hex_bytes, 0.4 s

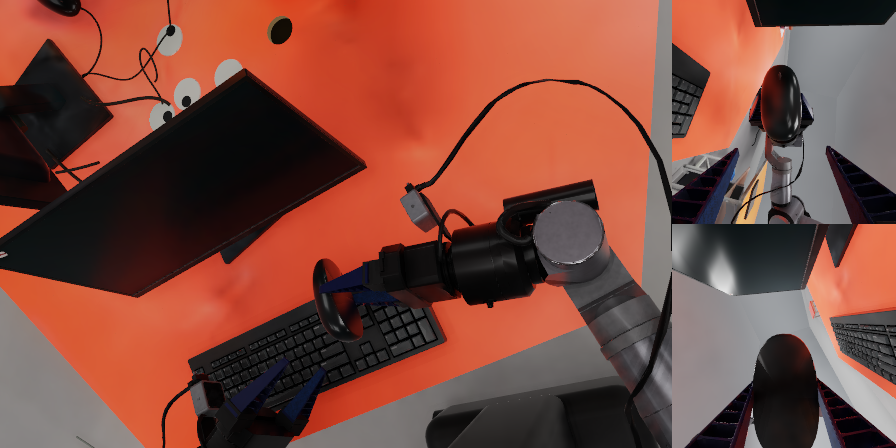R -314 680 -29, -99 2 -12, 5 96 -26, 60. L -352 656 -123, 55 18 82, -7 -96 26, 88. Camera 862, -42 90 8, 91 42 0

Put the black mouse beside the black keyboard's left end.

8008008008008008009D57F17C5A3A71485F78226B
